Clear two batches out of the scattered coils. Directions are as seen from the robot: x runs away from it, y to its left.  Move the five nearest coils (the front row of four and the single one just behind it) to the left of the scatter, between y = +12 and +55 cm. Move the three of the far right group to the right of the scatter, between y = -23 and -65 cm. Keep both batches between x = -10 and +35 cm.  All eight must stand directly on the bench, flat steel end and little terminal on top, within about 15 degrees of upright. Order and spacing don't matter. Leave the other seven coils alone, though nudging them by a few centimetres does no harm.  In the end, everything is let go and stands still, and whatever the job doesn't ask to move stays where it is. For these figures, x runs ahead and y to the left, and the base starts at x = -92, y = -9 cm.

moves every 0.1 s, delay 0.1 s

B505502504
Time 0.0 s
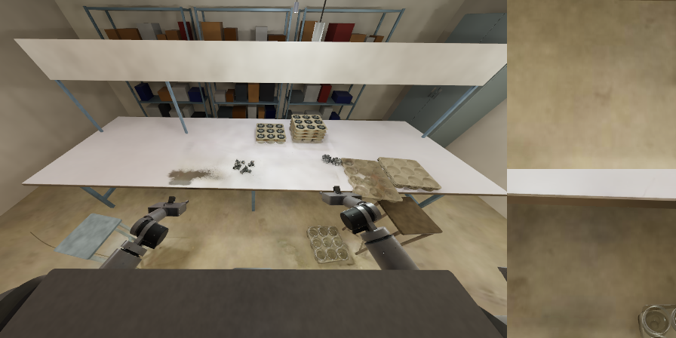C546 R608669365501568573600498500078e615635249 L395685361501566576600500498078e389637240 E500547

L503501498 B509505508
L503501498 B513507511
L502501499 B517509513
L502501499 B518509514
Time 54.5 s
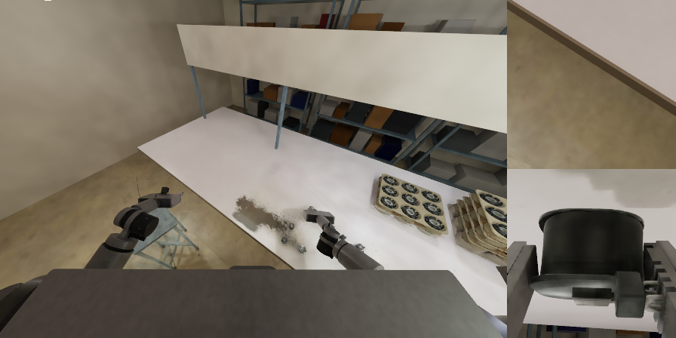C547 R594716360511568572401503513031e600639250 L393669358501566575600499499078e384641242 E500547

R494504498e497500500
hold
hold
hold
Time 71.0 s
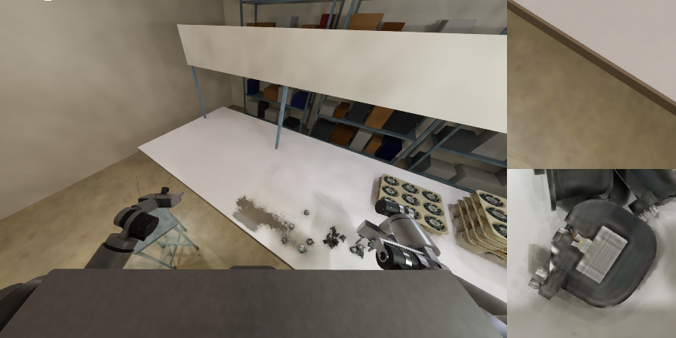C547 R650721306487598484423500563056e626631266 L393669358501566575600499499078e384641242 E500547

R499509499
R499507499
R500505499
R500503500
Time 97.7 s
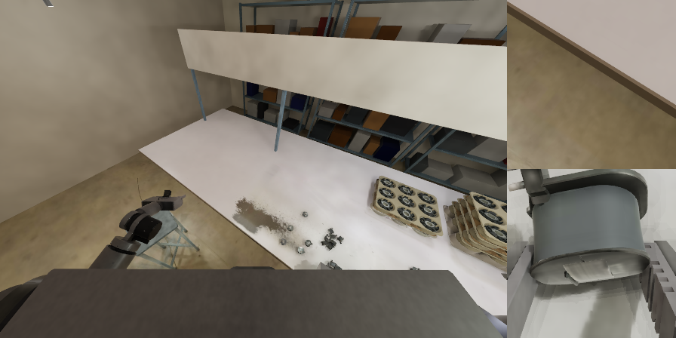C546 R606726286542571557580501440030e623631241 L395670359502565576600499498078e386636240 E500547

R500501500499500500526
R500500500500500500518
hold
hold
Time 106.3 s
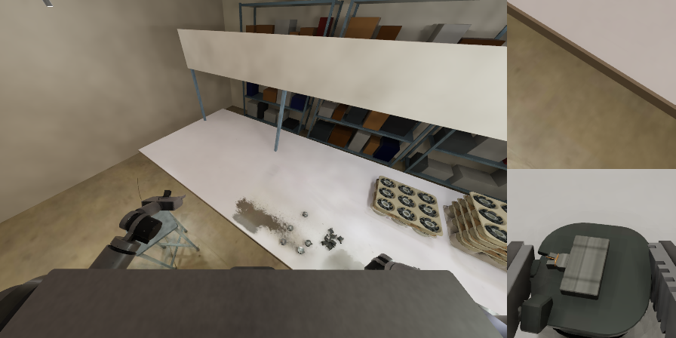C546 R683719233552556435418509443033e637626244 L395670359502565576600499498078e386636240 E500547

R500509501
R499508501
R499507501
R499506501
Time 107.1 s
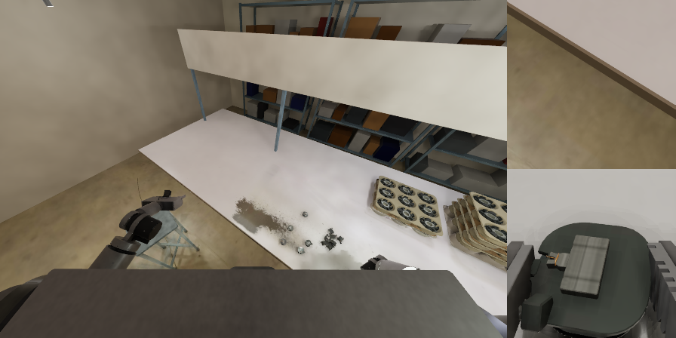C546 R683725233551556436418509443033e625629251 L395670359502565576600499498078e386636240 E500547

R499501501500500500524
R500501501500500500516
hold
hold
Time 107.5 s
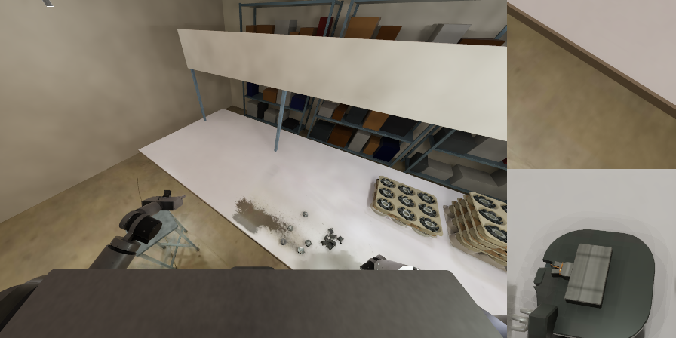C546 R683725233552556436419509443056e624629252 L395670359502565576600499498078e386636240 E500547

hold
R496493505
R492485510e541490479
R491475512e541488480
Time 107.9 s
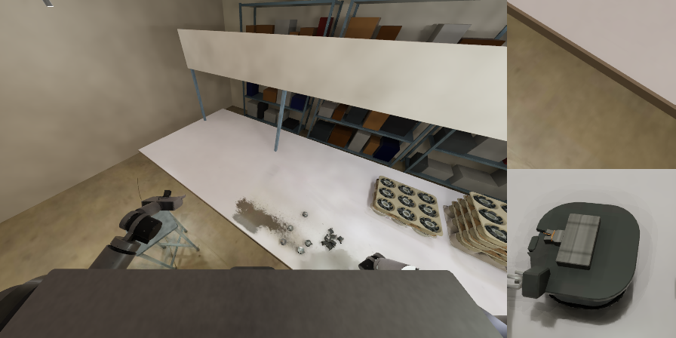C546 R680724236551557436418509443056e627628251 L395670359502565576600499498078e386636240 E500547

R490471516
R487470520500500500522
R485469522500500500522
R486471521500501500506
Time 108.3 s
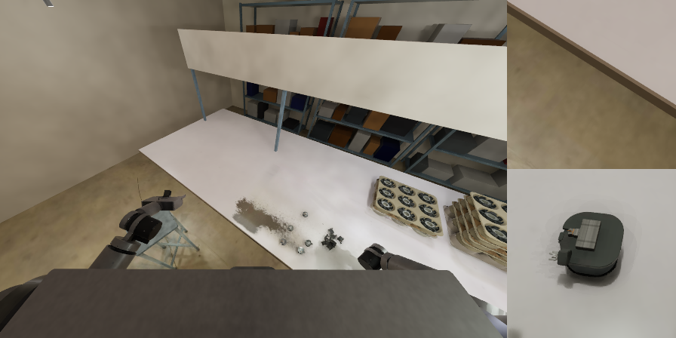C546 R676713242551557436419508442072e640624246 L395670359502565576600499498078e386636240 E500547

R487473519
R493485512
R499497504
hold
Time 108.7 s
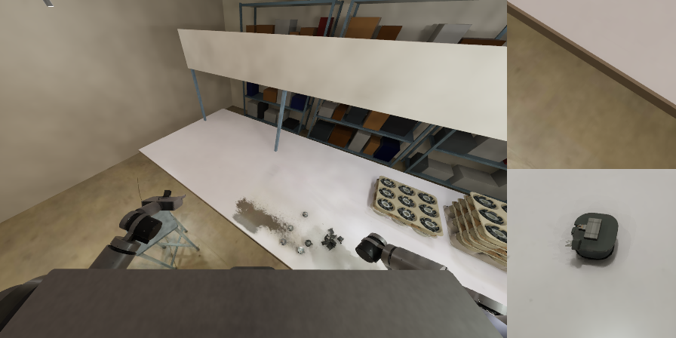C546 R670702249551557436419508442078e643622247 L395670359502565576600499498078e386636240 E500547

hold
hold
hold
hold
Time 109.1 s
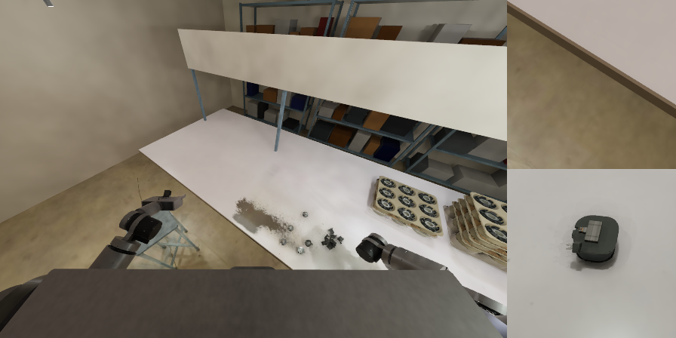C546 R671702249551557435418508443078e643622247 L395670359502565576600499498078e386636240 E500547

hold
hold
hold
hold
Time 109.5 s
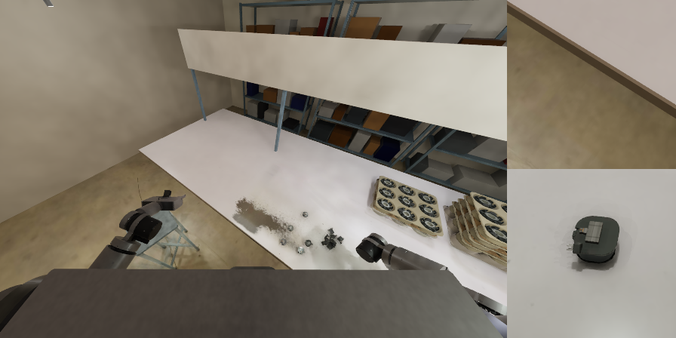C546 R671702248551556435418508443078e643622247 L395670359502565576600499498078e386636240 E500547

hold
hold
hold
hold
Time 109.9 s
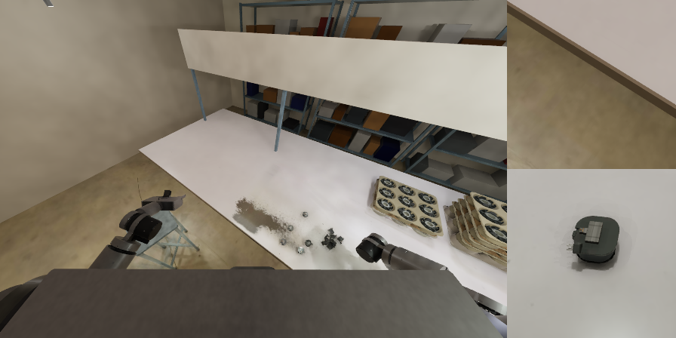C546 R671702248551556435418509443078e643622247 L395670359502565576600499498078e386636240 E500547

hold
hold
hold
hold
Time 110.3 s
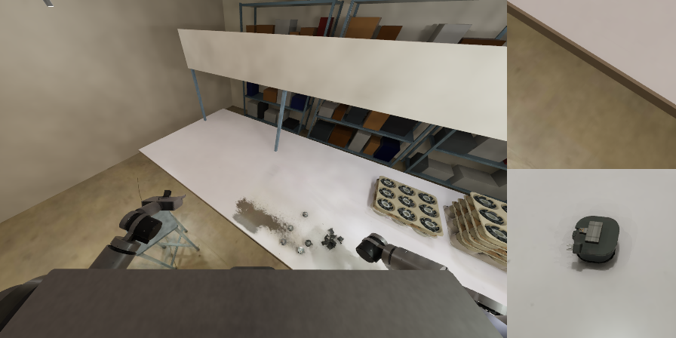C546 R671702248551556435418509443078e643622247 L395670359502565576600499498078e386636240 E500547

done
